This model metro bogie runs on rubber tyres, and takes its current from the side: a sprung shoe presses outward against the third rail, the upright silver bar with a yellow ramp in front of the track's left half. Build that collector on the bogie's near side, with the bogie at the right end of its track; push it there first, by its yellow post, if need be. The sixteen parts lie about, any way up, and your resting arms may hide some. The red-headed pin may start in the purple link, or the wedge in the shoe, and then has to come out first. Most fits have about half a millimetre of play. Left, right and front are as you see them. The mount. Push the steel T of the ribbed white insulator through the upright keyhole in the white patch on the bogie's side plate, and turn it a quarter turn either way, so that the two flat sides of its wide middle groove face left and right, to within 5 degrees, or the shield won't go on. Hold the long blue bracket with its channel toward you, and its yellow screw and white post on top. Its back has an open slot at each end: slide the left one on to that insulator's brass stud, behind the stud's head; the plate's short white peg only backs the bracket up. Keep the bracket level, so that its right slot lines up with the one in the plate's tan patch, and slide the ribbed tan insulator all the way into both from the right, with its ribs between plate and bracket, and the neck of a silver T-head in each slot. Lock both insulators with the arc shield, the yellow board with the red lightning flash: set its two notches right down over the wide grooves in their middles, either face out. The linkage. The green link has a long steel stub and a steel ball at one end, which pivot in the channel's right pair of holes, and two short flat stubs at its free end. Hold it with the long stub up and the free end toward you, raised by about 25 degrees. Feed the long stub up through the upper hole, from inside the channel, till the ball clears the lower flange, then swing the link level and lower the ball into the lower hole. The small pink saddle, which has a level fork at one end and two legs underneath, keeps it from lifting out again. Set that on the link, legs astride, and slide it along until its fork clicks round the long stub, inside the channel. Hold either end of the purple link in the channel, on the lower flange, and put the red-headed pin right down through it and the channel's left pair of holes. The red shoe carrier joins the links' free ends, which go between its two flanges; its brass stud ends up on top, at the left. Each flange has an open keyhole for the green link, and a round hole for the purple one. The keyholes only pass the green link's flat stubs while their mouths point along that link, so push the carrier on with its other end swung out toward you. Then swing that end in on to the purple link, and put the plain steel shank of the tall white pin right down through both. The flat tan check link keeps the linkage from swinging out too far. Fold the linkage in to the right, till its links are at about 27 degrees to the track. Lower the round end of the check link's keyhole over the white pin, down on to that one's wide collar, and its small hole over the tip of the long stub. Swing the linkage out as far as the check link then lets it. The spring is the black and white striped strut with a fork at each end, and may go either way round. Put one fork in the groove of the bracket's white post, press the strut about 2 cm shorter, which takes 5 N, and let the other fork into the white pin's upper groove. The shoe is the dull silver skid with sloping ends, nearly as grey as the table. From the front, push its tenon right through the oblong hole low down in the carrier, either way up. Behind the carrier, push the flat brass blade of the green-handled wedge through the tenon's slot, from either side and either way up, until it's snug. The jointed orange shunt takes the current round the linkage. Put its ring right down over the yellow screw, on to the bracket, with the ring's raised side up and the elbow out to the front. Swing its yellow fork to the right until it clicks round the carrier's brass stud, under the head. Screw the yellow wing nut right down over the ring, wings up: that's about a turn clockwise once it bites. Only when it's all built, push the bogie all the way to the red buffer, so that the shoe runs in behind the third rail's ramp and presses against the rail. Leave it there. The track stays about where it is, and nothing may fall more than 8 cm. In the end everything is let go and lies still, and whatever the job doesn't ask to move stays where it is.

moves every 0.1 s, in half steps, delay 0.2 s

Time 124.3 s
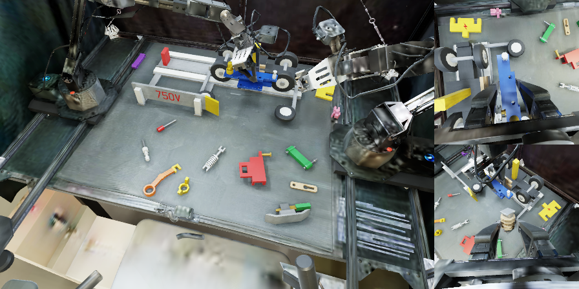C552 R556621395461570559585503552033 L528644424549586487473500404037

R499508504504500493490
R499510504503500494490
R499508504504502496490
R497508506504502496490 L499488507
R497508506503502494490 L496478516500498497490
R499510504503500494490 L495478520
R499510504504500493490 L492486520501498499490
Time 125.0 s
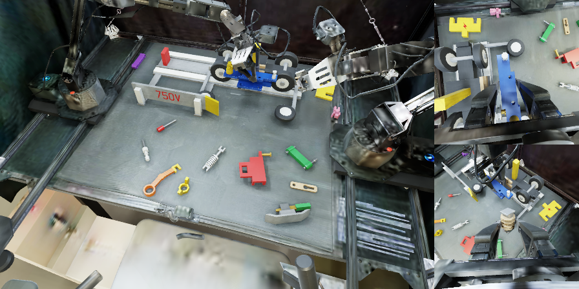C552 R555621395461570559585503552033 L528643425549586486473500404037

R499508504506500494490 L492504512
R499510504504502493490 L493514504502500504490
R499508504503502494490 L493520502
R497510503503500494490 L494522500
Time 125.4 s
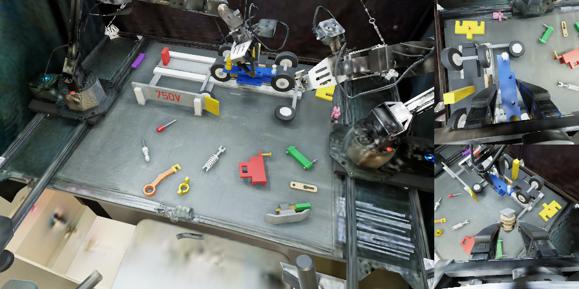C552 R556621395461570560585503552033 L527641426550585487474501404037

R496508504503500494490 L496522499
R496510504504500496490 L497516500
R499508504506500494490 L499514499
R499508504504500496490 L497512500
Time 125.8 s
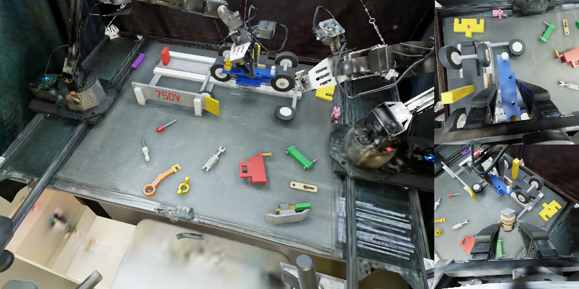C552 R555621395461571559585503552033 L527642426550586487474501404037

R499510504503502494490 L499512499
R499510504503502494490 L499514501
R499510504503502494490 L497512500
R499510504503502494490 L497512500
R499510504504500493490 L499512501
R499510504504500493490 L497512500
R497508503503500494490 L499512501
R499510504504502493490 L497514500
R497508506504502496490 L499514499
R497510506504500493490 L497512500
R496508504503500494490 L497512500
R496508504504500496490 L497512500
R499508504504502496490 L501512496
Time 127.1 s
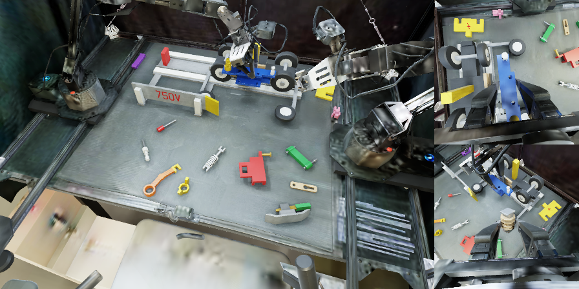C552 R555621395461571559585503553033 L527642426550586487474501404037

R497508506504502496490 L505516491500502503490
R499510504504500493490 L507514490
R499508504504500493490 L507512493
R499510504504500493490 L505516491
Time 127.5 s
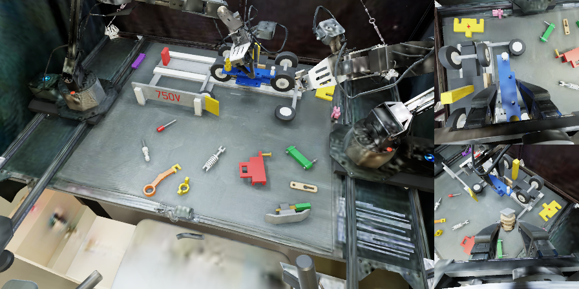C552 R555621395461570559585503552033 L527642426550586487473501404037

R499510504503502494490 L501516496
R499508504503502494490 L497516503
R497508503503500494490 L496514504502500504490
R499510504504500493490 L496516502
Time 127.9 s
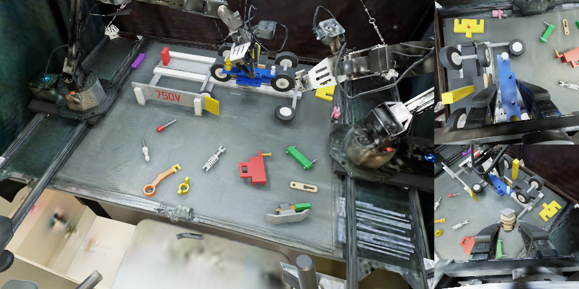C552 R555621395461571559585503552033 L527642426550586487473501404037

R499508504504500496490 L497514503
R497508506506500494490 L499514501
R497508506504502493490 L500512500
R499510504504500493490 L499514499
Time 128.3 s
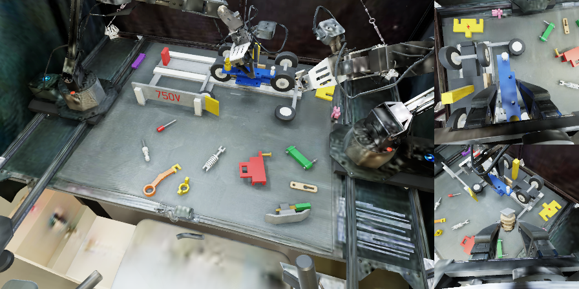C552 R555621395461570560585503552033 L527642426549586487473501404037

R499510504503500494490 L499514501
R499508504504502496490 L499514501
R499508504503502494490 L499512501
R497508506504500493490 L500514500
R499510504503500494490 L499514501
R497510503503500494490 L499514501
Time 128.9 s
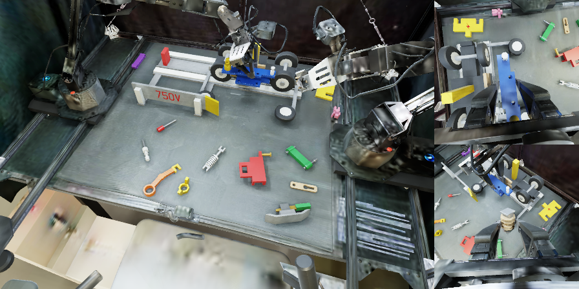C552 R556621395461571559585502552033 L527642426549586487473501404037

R497508506504502496490 L499514501
R499510504506502494490 L499514501
R499508504504500493490 L499522501
R499510504504500493490 L499528501500498506490
R499510504503500494490 L497534500499498507490
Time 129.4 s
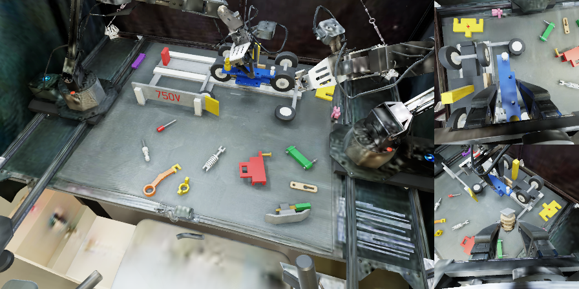C552 R556621395461570560585503552033 L527642426550586487473501404037

R497508503503500494490 L497534500499500507490
R497510503503500494490 L497534500499500507490
R497508506504502496490 L496530502500500506490
R497508506504502496490 L497518500
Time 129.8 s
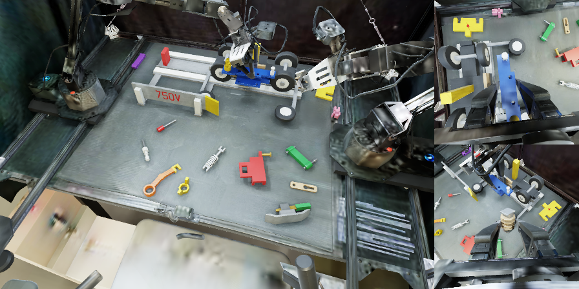C552 R556621395461571559585503552033 L527643426549586487473501404037

R499508504503502494490 L500506503501500501490
R499510504503502494490 L499506501
R497508506503502494490 L501506501
R497508503504500493490 L501506501
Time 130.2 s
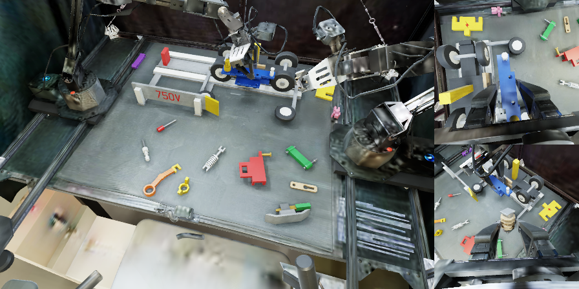C552 R556621395461571559585502552033 L526643426549586487473501404037

R499508504504500493490 L500508500
R497508506503500494490 L500508500
R497508506504500496490 L501506501
R497508506504502496490 L501506501
R499510504504502493490 L500508500
R497508506503502494490 L500508500
R497508503503500494490 L501506501
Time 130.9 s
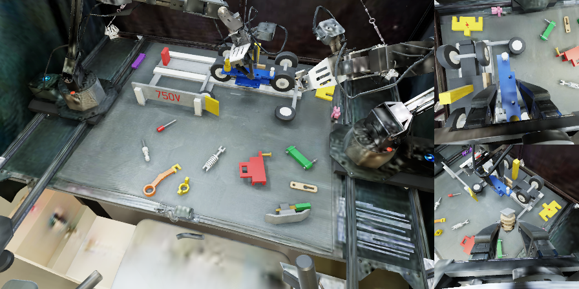C552 R556621395461571559585503552033 L526643426549586487473501404037

R497508506504500496490 L501504501
R496508504504500496490 L500508500
R496508504504500496490 L500508500
R499508504504500493490 L501506501
R499510504504502493490 L501504501
